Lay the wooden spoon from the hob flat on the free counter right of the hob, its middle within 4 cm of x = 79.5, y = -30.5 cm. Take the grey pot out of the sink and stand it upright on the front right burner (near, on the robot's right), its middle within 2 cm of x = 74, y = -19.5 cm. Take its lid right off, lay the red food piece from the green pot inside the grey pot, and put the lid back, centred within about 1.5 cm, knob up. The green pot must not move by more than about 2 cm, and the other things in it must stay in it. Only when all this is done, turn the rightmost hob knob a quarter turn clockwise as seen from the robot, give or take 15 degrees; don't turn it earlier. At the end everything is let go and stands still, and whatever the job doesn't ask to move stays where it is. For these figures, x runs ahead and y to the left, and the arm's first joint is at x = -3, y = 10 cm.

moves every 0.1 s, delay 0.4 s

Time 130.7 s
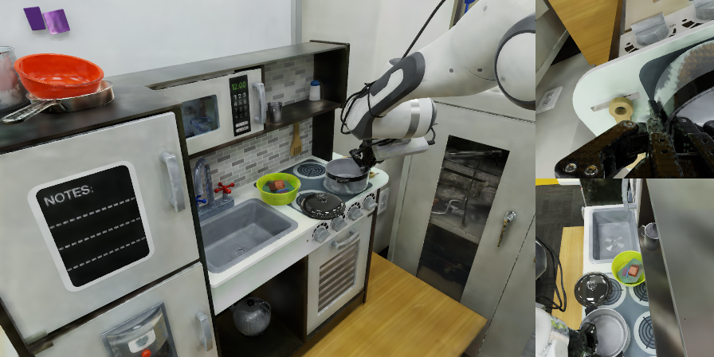C529 R565622476492594534404502472007e587516347

R497501511
R497501511
R497502511
R497502511
R497502510
R498502508
R497501507
R498501506
R498500505
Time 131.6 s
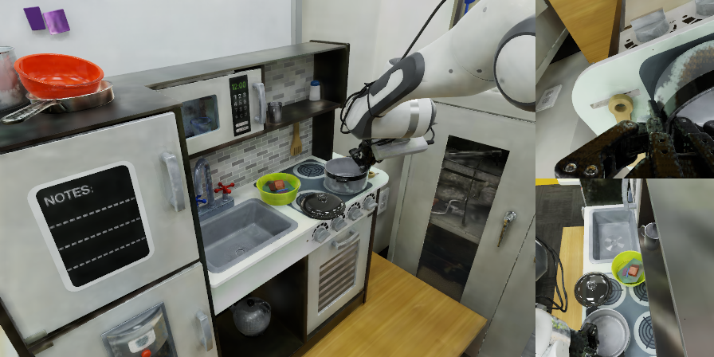C529 R564622477492593535404502472007e587517348

R499500504
R499500504
R499500503
R499500503
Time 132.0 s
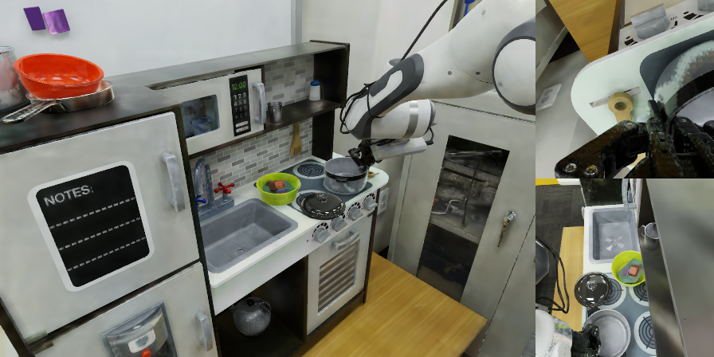C529 R564622478491593535404501472007e587518348

R499500503
R499500503
R499500503
R499501503
R499501503
R499501502
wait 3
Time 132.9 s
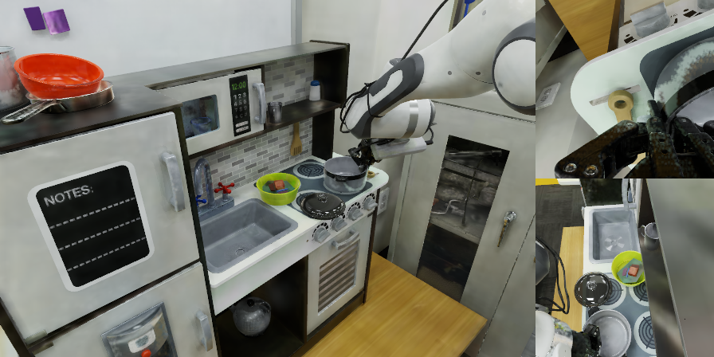C529 R564622479490593535404501472007e588518348

hold
R500500500500500500529
R500500500500500500529
R500500500500500500529
R500501500500500500517
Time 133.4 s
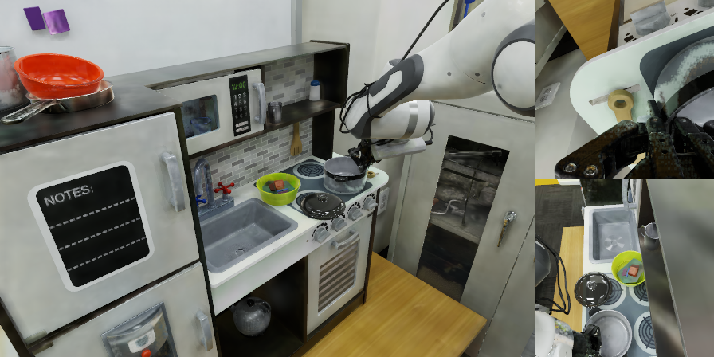C529 R564622479490593535404501472007e588519348

R501502499500500500506
R501502499
R501502499
R501502499
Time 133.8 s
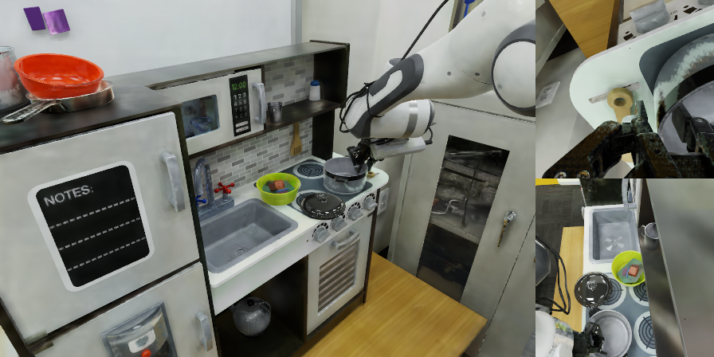C529 R564622479490593536404501472036e588518348

R500502499
R500502499
R500502499
hold
R501497497
R502492496
R501479490
R500467485
R488457476503500501500
R478452466504499501500
R458461456507499502512
R444471449509499503512
